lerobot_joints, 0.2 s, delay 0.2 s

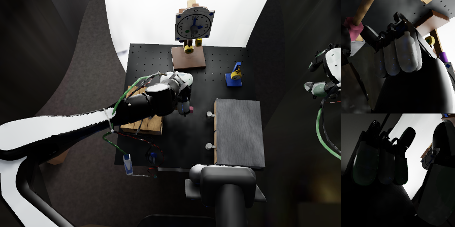R joints -3 -25 41 98 27 -160, 462 -284 231, 39 52 -76, -92 18 -34, 29, tips 40 99 69, 43 47 77, 23 76 1, 39 72 -12, 53 71 -25. L joints 15 -70 55 51 45 -21, 411 46 77, -28 -67 -69, 94 -6 -33, 16, tips 34 -94 74, 36 -55 81, 15 -76 10, 30 -76 -4, 44 -76 -15. Camera 114 81 784, 36 2 -93, 6 -100 0
{"right_j1.pos": -3.0, "right_j2.pos": -24.8, "right_j3.pos": 40.8, "right_j4.pos": 97.5, "right_j5.pos": 26.6, "right_j6.pos": -160.1, "right_grip.pos": 30, "right_thumb_x.pos": 40.1, "right_thumb_y.pos": 98.6, "right_thumb_z.pos": 68.5, "right_index_x.pos": 43.3, "right_index_y.pos": 47.1, "right_index_z.pos": 76.7, "right_middle_x.pos": 23.1, "right_middle_y.pos": 75.7, "right_middle_z.pos": 0.5, "right_ring_x.pos": 38.8, "right_ring_y.pos": 72.2, "right_ring_z.pos": -11.7, "right_little_x.pos": 53.0, "right_little_y.pos": 71.0, "right_little_z.pos": -25.3, "left_j1.pos": 14.6, "left_j2.pos": -70.2, "left_j3.pos": 55.4, "left_j4.pos": 50.8, "left_j5.pos": 44.8, "left_j6.pos": -21.1, "left_grip.pos": 17, "left_thumb_x.pos": 33.7, "left_thumb_y.pos": -93.5, "left_thumb_z.pos": 74.0, "left_index_x.pos": 35.9, "left_index_y.pos": -54.8, "left_index_z.pos": 80.5, "left_middle_x.pos": 14.8, "left_middle_y.pos": -76.4, "left_middle_z.pos": 9.9, "left_ring_x.pos": 30.5, "left_ring_y.pos": -76.2, "left_ring_z.pos": -3.8, "left_little_x.pos": 43.9, "left_little_y.pos": -76.4, "left_little_z.pos": -14.8}

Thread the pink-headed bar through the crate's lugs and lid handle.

{"right_j1.pos": -3.1, "right_j2.pos": -24.6, "right_j3.pos": 40.9, "right_j4.pos": 97.3, "right_j5.pos": 26.7, "right_j6.pos": -159.8, "right_grip.pos": 36, "right_thumb_x.pos": 40.1, "right_thumb_y.pos": 97.8, "right_thumb_z.pos": 68.4, "right_index_x.pos": 43.3, "right_index_y.pos": 47.1, "right_index_z.pos": 76.7, "right_middle_x.pos": 23.1, "right_middle_y.pos": 75.7, "right_middle_z.pos": 0.5, "right_ring_x.pos": 38.8, "right_ring_y.pos": 72.2, "right_ring_z.pos": -11.8, "right_little_x.pos": 53.3, "right_little_y.pos": 71.1, "right_little_z.pos": -24.9, "left_j1.pos": 15.4, "left_j2.pos": -67.8, "left_j3.pos": 55.0, "left_j4.pos": 50.2, "left_j5.pos": 43.2, "left_j6.pos": -20.0, "left_grip.pos": 0, "left_thumb_x.pos": 33.7, "left_thumb_y.pos": -93.6, "left_thumb_z.pos": 74.0, "left_index_x.pos": 35.9, "left_index_y.pos": -54.8, "left_index_z.pos": 80.5, "left_middle_x.pos": 14.8, "left_middle_y.pos": -76.4, "left_middle_z.pos": 9.9, "left_ring_x.pos": 30.5, "left_ring_y.pos": -76.2, "left_ring_z.pos": -3.8, "left_little_x.pos": 43.9, "left_little_y.pos": -76.4, "left_little_z.pos": -14.8}
